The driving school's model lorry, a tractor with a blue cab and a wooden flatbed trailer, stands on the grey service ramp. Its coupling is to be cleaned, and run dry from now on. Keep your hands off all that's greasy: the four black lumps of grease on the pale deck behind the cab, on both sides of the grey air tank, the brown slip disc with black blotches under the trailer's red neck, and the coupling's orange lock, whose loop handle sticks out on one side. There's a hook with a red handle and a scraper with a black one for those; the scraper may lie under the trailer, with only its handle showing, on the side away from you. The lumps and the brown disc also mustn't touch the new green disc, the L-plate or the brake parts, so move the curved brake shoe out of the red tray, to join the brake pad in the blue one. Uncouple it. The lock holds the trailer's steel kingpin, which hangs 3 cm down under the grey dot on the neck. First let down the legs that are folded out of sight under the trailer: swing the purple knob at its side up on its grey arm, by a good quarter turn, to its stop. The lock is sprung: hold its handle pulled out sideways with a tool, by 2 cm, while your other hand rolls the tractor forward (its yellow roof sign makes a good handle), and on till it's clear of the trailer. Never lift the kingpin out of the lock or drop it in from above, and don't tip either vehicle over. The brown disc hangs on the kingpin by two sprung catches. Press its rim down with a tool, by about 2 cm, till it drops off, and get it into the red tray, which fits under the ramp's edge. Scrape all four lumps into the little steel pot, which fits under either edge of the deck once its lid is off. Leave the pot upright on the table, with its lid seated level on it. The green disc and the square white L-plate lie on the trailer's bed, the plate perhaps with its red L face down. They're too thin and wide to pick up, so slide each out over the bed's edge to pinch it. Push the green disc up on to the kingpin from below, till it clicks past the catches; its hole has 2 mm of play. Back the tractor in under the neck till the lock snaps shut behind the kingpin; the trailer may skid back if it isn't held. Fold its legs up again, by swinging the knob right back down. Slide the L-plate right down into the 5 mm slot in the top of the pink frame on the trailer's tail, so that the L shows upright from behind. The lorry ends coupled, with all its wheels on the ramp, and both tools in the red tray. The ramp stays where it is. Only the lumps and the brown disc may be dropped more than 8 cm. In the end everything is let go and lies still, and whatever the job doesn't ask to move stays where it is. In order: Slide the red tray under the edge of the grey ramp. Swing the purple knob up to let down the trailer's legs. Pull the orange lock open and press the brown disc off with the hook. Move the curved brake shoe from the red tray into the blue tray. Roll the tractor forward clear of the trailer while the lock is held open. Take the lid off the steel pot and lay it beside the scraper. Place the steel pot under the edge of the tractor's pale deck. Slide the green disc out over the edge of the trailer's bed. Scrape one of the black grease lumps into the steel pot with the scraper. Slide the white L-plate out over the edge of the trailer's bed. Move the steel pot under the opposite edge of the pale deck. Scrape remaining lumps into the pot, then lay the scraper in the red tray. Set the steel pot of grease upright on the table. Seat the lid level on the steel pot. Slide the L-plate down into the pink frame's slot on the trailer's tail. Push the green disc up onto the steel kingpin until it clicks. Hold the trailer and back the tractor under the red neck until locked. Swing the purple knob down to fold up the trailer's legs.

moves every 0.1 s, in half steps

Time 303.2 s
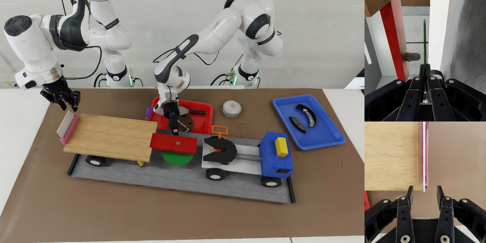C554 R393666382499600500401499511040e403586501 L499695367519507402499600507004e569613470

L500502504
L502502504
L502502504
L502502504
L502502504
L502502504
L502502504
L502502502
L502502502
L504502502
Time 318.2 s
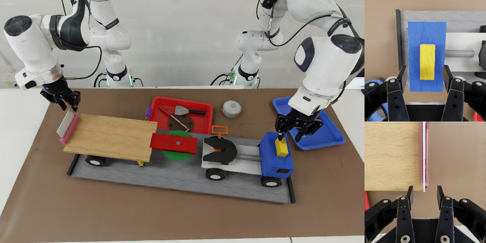C554 R393666381499600500401499511040e403586501 L596657345498598483401500511055e609595477

L496500500
L496500500
L496498500
L496498500
L496500500
L496500500
L496500500
L496500500
L496500500
L496500500
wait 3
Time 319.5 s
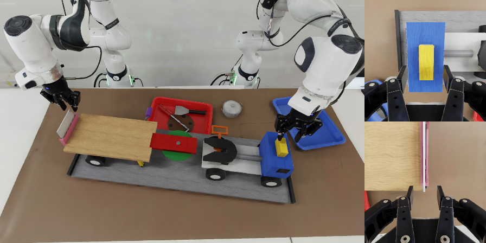C554 R393666381499600500401499511040e403586501 L595657345498598483401500512055e609596476

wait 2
R500516500 L498518498
R500532502 L498536498
R502548502 L498552496
R502560502 L500564494
R502560504 L500564494
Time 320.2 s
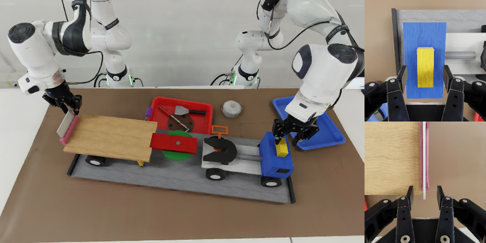C554 R393670381499600501401499511040e403586499 L595662344497599484401499512055e609596474

R502552506 L500558498
R502534506 L502538502
R502518506 L502520506
R502508506 L502508506
R502504506 L502504508
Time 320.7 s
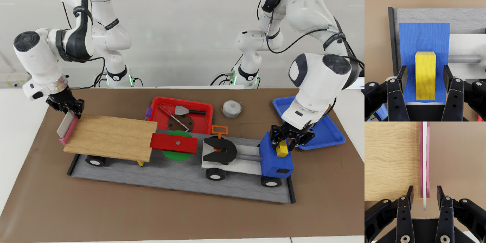C554 R393676381499600501401499510040e403586498 L595669343497599484401499512055e609597473

R502504506 L502502508
R502504506 L504504508
R502504506 L504504508
R502504506 L504504508
R502502506500500500460 L502504508496500498460
R502498506500500500460 L502504508496500498460
R502496506500500500461 L502502510498500498460
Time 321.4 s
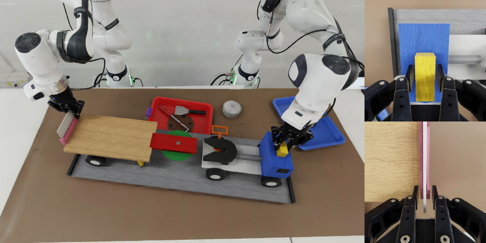C554 R393678381499600501401499510020e403586498 L594670342497599484401499512032e609597473

R502496506498500500476 L504500510498500498463
R500496506498500500485 L504500510498500498473
R500496506498500500485 L504500510498500498473
R500496506500500500485 L504500510498500498473
R502496506 L504500510
R502496506 L504500510
R500496506 L504500510
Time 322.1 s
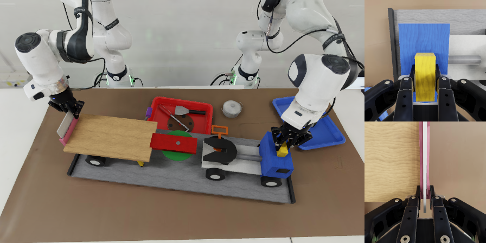C554 R393678381499600501401499510016e403586498 L594670342497599483401499512028e609597473

R500496506 L504500510
R500496506 L476500513
R502496506 L449500517
R502496506 L421500520
R500496506 L399500523
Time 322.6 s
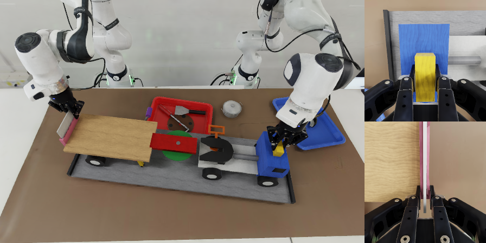C554 R393678381499600501401499510016e403586498 L589670343497598482401499512028e608597474

R500496506 L415500520
R502496506 L413500519
R502496506 L417500520
R502496506 L439500516504496496490
R502496504 L432500516504496496490
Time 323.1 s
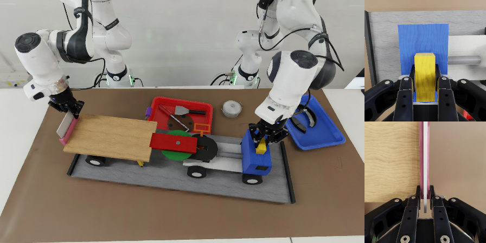C554 R393678381499600501401499511016e403586498 L575670345496598481401499513028e606597474

R502494504 L415500518504496496490
R504494504 L420500516504496498490
R502494504 L412500515506496498490
R502494504 L412500515506498498490
R502494504 L420500512506498498490
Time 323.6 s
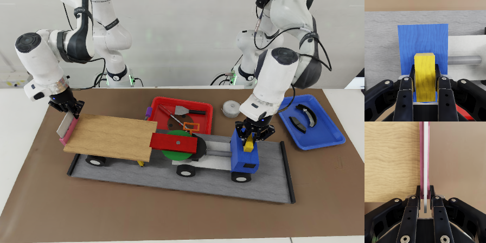C554 R393678381499600501401499510016e403586498 L564670347497598480401499513028e604597475

R502494502 L426500510508498498490
R502494502 L430500510508498498490
R500494502 L434500508508498498490
R500494502 L434500510508496496490
R500494502 L430500510508496496490
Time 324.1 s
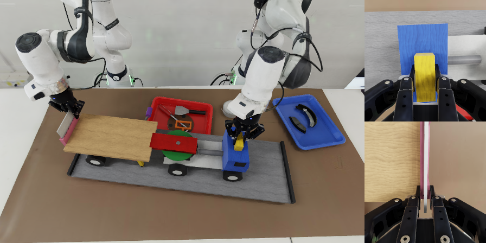C554 R393678381499600501401499510016e403586498 L555670348497598480401499513028e601598473

R500494502 L426500510508496498490
R500494502 L424500510508496498490
R500494502 L424500510508498498490
R500494502 L426500510508496498490
R500494502 L440500508508496498490
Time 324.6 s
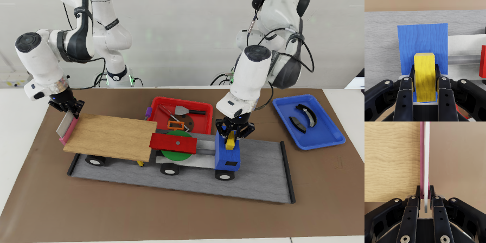C554 R393678382499600501401499511016e403586499 L548670349498598480401500513028e600599472

R502494500 L450500507508496500490
R504494498 L452500507506496500490
R504494498 L452500507506496500490
R504494498 L468500505506496500490
R504494498 L484500504506496500490
R504494498 L484500504506496500490
R504494498 L496500502506496500490
R504494498 L506500500506496500490
R504494498 L512500500506496500490
R504494498 L518500499506496500490
R504494498 L524500499506496500490
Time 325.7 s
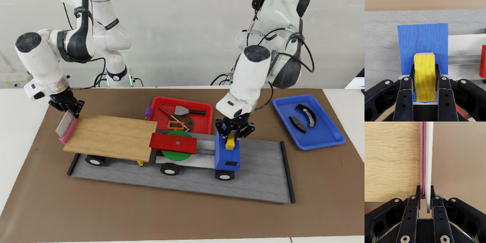C554 R393678382499600501401499511016e403586499 L548670349498598480401501513028e599599471

R502494498 L528500497506496500490
R498494498 L530500497506496500490
R496494498 L532500497506496500490
R494496498 L528500497
R492496498 L524500497
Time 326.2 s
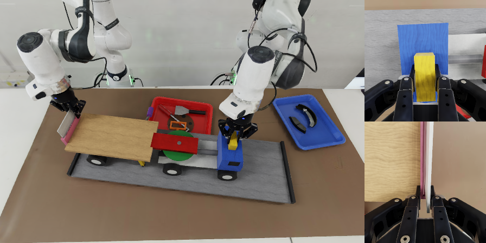C554 R394678382499600501401499510016e403586499 L550670349498598481401501513028e600599471

R492496498 L520500499
R490496498 L518500499
R490496498 L518500499
R490496498 L518500499
R490496498 L518500499
R490496498 L518500499
R490496498 L518500499
R494498500 L510500498502498500490
R496500500 L504502500
R496500500500500500524 L504502500
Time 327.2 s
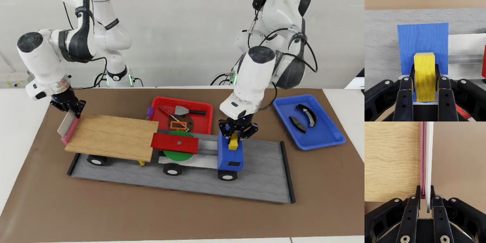C554 R395678382500600501401499510016e403586499 L551670349498598481401501513028e600599471

R496498500500500500524 L504502500
R496498500500500500524 L504502500
R498508504502500500516 L504502500
R505514532 L504502500
R510516554506498500500 L504502500
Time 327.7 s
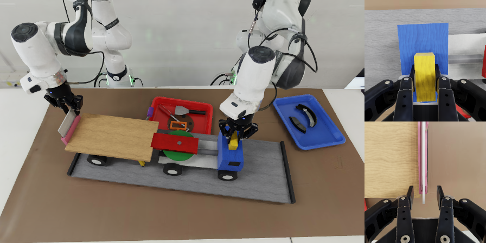C554 R394671382500600498401500511040e403586502 L551670349498598481401501513028e600599471

R528506571504498492494
R544500581502500486494
R542510569502498486494
R561522548499498482492
R581532524497498476492
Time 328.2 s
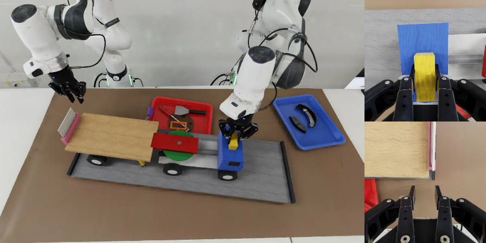C554 R400664391508600496401508512030e403587513 L551670349498598481401501513028e600599471

R600540511497498472493
R576544502499496480500
R576546500499498478495
R582546496497498474495
R594546497495500470495
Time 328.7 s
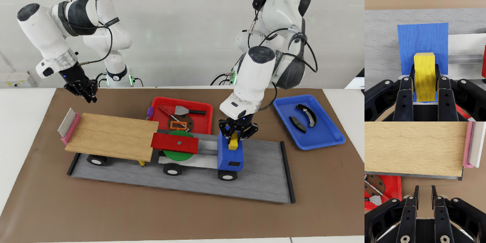C554 R414663390523597492403523512021e403587515 L551670349498598481401501513028e600599471

R572546500497498478500
R574546504499498478495
R582544504497500474495
R594544503497500470495
R598546507497500470500
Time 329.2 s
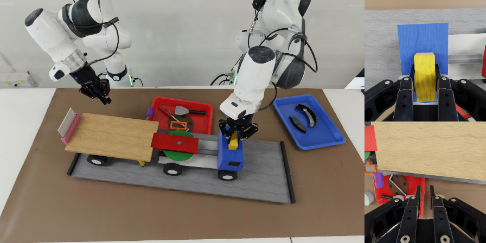C554 R431662388542590488410543510016e401587516 L551670349498598481401501513028e600599471

R600548509497500468500
R600548511497502468500
R568550512499502478500
R564550514501502482500
R564546514501502482500
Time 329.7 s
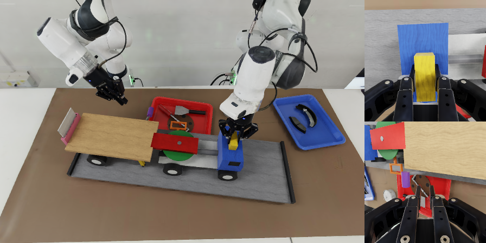C554 R447662388558580485420559509016e400587516 L551670349498598481401501513028e600599471

R568546514499502480500
R562548514500502484500
R548550513500502488500
R538550513502502492500
R530550511502502494500
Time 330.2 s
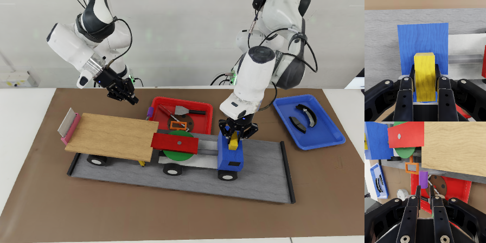C554 R458661389566573483427568508016e399587516 L551670349498598481401501513028e600599471

R526550511
R524552511502502498500
R524552511502502498500
R522552511502502498500
R522554511
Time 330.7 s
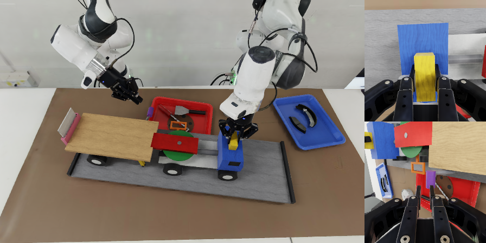C554 R462660389569570482430571507016e399587516 L551670349498598481401501513028e600599471

R518554511504502500500
R512554510
R508556508
R504556508
R504556508
R504556508
R504556508
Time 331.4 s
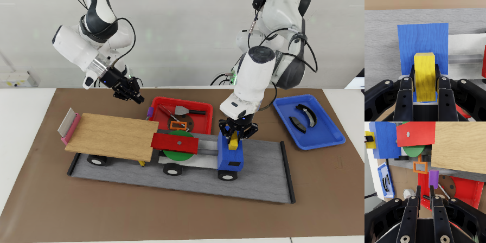C554 R463660389570569482431572507016e399587515 L551670349498598481401501513028e600599471

R504556508
R504550506
R504536502
R504520496
R502506494
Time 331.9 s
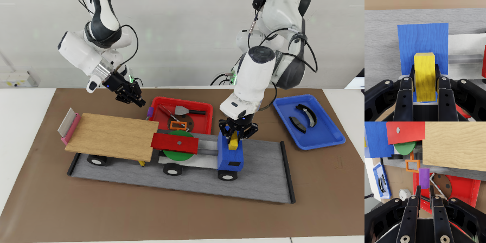C554 R464667391569571483430571509016e399587515 L551670349498598481401501513028e600599471

R502500494
R502496494
R502494494
R502494494
R502494494
R502494494
R502494494
R500494494
R500496496
R500498496
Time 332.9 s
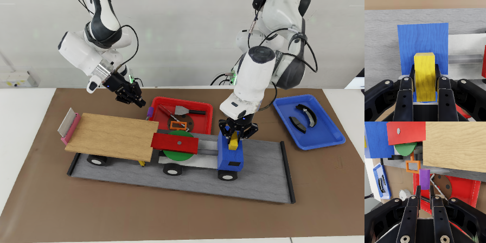C554 R464667390569571483430571509016e399587514 L551670349498598481401501513028e600599471

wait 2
R510510496
R520520493
R528528491
R532534489
R532532489502498510500
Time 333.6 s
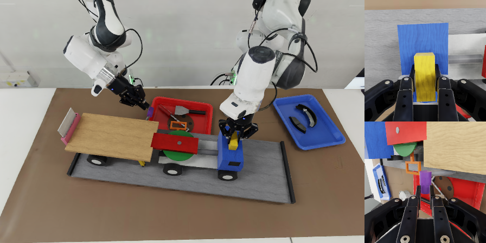C554 R468671389569571483430570509016e401587511 L551670349498598481401501513028e600599471

R532528491501498518500
R534522491503500528500
R534522493507502536500
R534528493509502542500
R536534493509502542500
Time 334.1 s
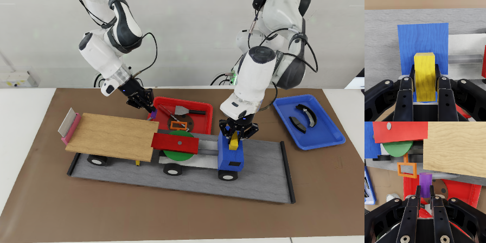C554 R474674389555582484418557508016e404586507 L551670349498598482401501513028e600599471

R532540493509502542500
R528546493509504544500
R520550493511504544500
R514554492511506544500 L496502500
R506556494511506546500 L496502500
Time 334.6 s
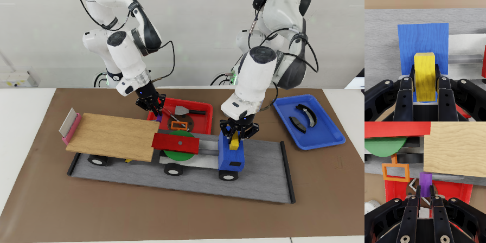C554 R480681388532594486406533509016e410587501 L551670349498598482401501512028e600599471

R500558494511506546500 L496502500
R494560496511506544500 L496502500
R486562496511506542500 L496502500
R478562495509506540500 L496502500
R472562497509506540500 L496502500
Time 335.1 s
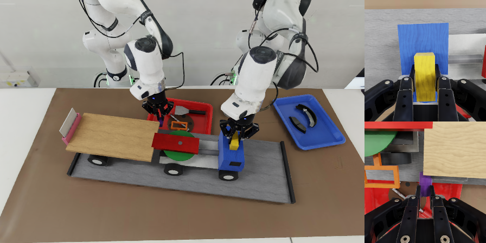C554 R481689388508599490401509509016e414588492 L551670349498598482401501512028e600599471

R468554497507506536500 L496502500
R466548497505506530500 L496502500
R470536495503508522500 L496502500
R472528495504508516500 L496502500
R476522495502508512500 L496502500
